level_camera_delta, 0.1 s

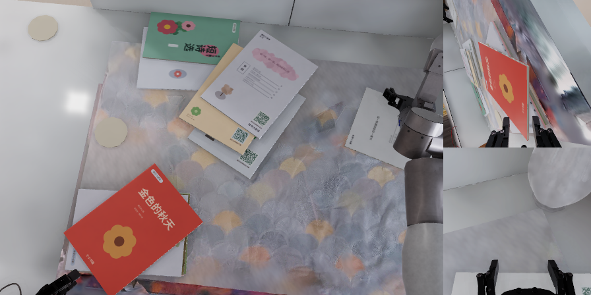R 433 948 459, 27 72 64, 92 0 -39, 70. L -292 906 48, 59 53 61, -41 85 -34, 33. Camera 962, 0 94 34, 100 0 0

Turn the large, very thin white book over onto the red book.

R500502498499500500499 L500500500500500500501
